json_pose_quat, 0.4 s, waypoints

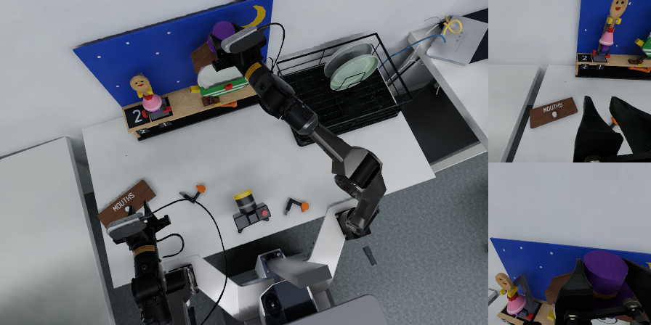R 523 -40 452, 96 26 -10, 26 -97 -1, 54. L 215 307 266, 89 5 -45, 5 -100 -1, 31. Camera 23 72 1080, 26 -8 -96, -32 -95 0
{"right": {"position": [0.523, -0.040, 0.452], "rotation": [0.090, -0.735, -0.096, -0.665], "gripper": 0.054}, "left": {"position": [0.215, 0.307, 0.266], "rotation": [0.017, -0.852, -0.019, -0.523], "gripper": 0.031}}

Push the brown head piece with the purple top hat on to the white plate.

{"right": {"position": [0.525, -0.041, 0.434], "rotation": [0.089, -0.737, -0.095, -0.663], "gripper": 0.013}, "left": {"rotation": [0.019, -0.852, -0.016, -0.523], "gripper": 0.032}}
